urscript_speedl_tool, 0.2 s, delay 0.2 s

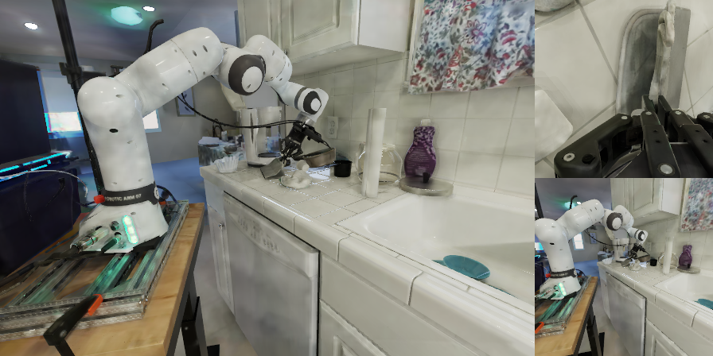R 61 227 1074, -53 84 -8, -83 -54 -13, 9. Camera 289, -1 28 96, 100 5 0

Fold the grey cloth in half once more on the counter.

speedl(in_tool([0.000, 0.000, 0.000, 0.00, 0.00, 0.00]), a=5)
rq_move(255)
